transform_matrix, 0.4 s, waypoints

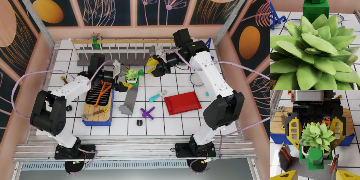R 312 -70 290, -1 87 -50, 100 1 0, 36. L 308 21 196, 0 -96 -29, -100 -1 1, 60. Camera -164 1 945, 48 0 -88, -1 -100 0
right matrix: -0.003 1.000 -0.005 0.312 0.499 0.006 0.867 -0.070 0.867 0.000 -0.499 0.290; gripper: 0.036
left matrix: 0.014 -1.000 0.001 0.308 -0.289 -0.005 -0.957 0.021 0.957 0.014 -0.289 0.196; gripper: 0.060

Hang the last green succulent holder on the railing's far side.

right matrix: 0.008 1.000 0.007 0.317 0.497 -0.010 0.868 -0.039 0.868 -0.004 -0.497 0.268; gripper: 0.035
left matrix: 0.017 -1.000 0.010 0.309 -0.291 -0.014 -0.957 0.021 0.957 0.013 -0.291 0.196; gripper: 0.046
